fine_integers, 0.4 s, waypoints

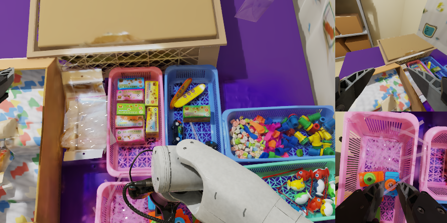R 287 -13 28, -2 18 -98, 99 12 1, 28. L 462 309 288, 78 -21 -59, -24 -97 2, 79. Camera 95 -35 948, 41 2 -91, 5 -100 0
28750,-1262,2821,-19888,-22543,-1832,2750,46238,30947,28763,26694,-3151,13612,7880

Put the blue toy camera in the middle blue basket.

29706,-2327,8427,-19929,-22576,-1750,1900,46237,30947,28763,26694,-3151,13612,7880
